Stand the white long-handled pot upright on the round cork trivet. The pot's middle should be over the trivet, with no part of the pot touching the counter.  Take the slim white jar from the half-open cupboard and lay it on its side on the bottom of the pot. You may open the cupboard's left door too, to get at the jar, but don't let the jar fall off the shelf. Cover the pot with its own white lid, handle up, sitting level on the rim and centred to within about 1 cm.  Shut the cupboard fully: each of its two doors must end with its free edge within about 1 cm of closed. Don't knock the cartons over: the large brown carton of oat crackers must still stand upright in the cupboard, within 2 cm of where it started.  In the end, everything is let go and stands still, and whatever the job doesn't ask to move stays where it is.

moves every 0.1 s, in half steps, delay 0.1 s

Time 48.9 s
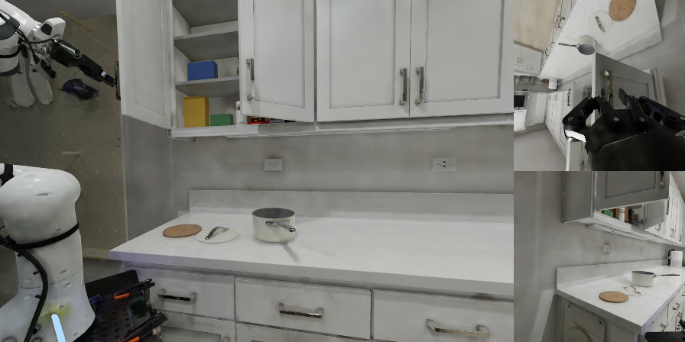C504 R367427449573549547446500584035e310484337

R542510425499478503500
R556524427499476503500
R567528429498476501500
R559526449499480498500
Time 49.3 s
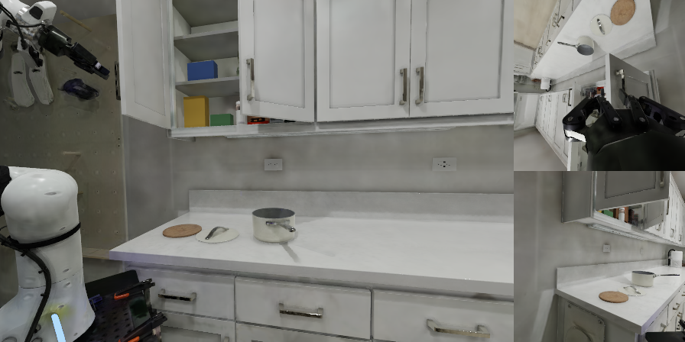C504 R371426436567551554438499578035e313487328

R566524457501480496500e561520416
R576522464500480494500e568516418
R587522463501476496500
R572522476499480496500
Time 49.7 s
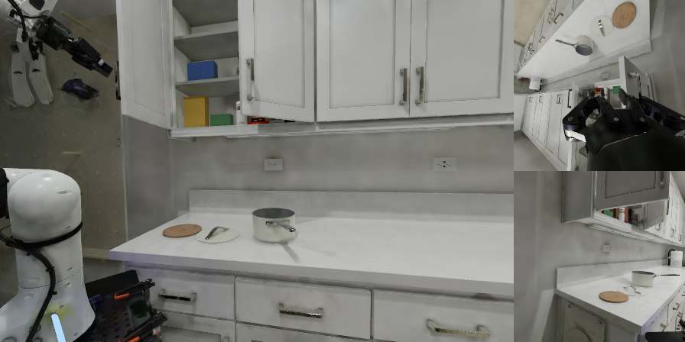C504 R380428428561551561430499571035e320490318

R575518498499478498500
R581514521497480497500
R596512535495478497500
R580512538495482497500
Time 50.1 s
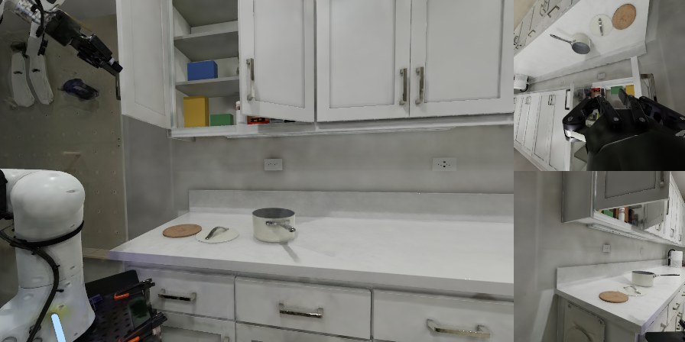C504 R390429424554551567422499563035e327491311

R581508553494482500500
R581506566494482500500
R588504574492482501500
R574506570492484501500
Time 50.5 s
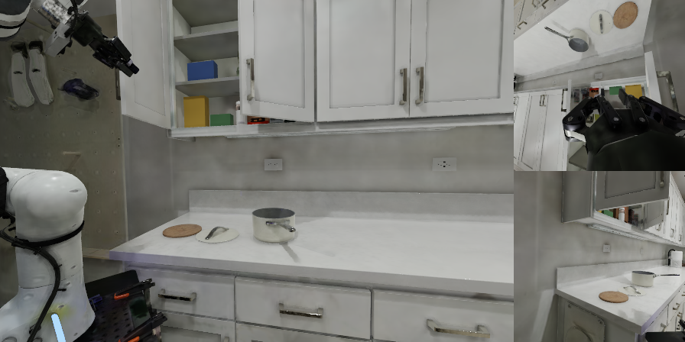C504 R401429426547552571417498556035e332486310

R574506576492486501500
R572502582493486498500
R578500588493486498500
R564500578493488498500
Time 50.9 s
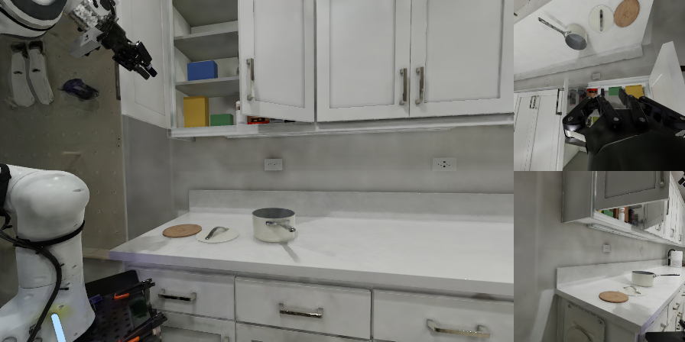C504 R412429433542553573414498551035e338478310

R562500585495490497510
R563498593495492497510
R565498600495492497508
R554500592495494497500
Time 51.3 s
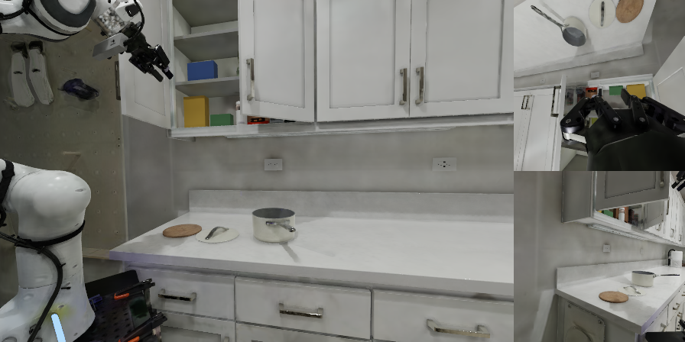C504 R421429440539553575412498547045e344470313

R555502595495494497507
R555500602495494497507
R560500609497494497505
R548502598495494497500
